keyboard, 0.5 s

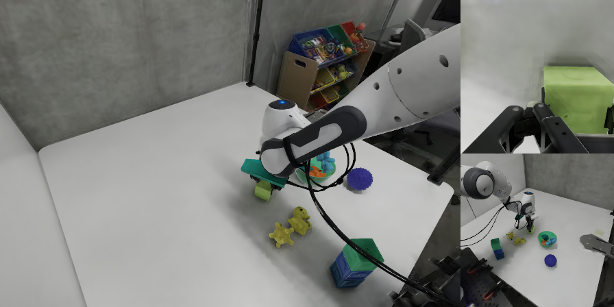R 148 628 520, 1 100 0, -87 1 50, 48. Camera 655, 2 67 75, 100 -4 0

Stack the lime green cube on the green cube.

> d15 r51 s23 q1 x40
